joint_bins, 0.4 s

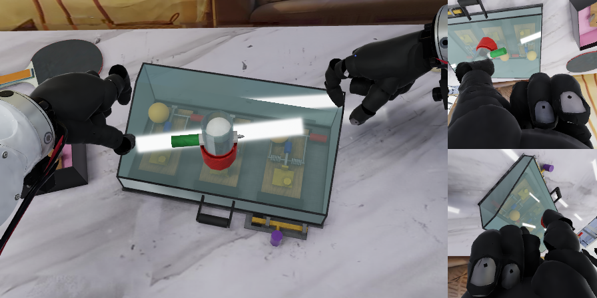R joints -51 -55 62 -79 -15 -17 69, 489 -162 209, -50 35 -79, -87 -22 45, 37, tips -61 -107 191, -49 -154 203, -50 -116 104, -25 -109 113, -14 -107 107. L joints 88 -64 -83 -125 60 9 -59, 448 161 237, 13 -48 -87, 97 26 0, 51, tips -32 106 212, -17 161 216, -23 116 122, -2 109 119, 11 106 111. Camera 158 -5 698, 47 4 -88, 2 -100 -4

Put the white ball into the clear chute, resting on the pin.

done
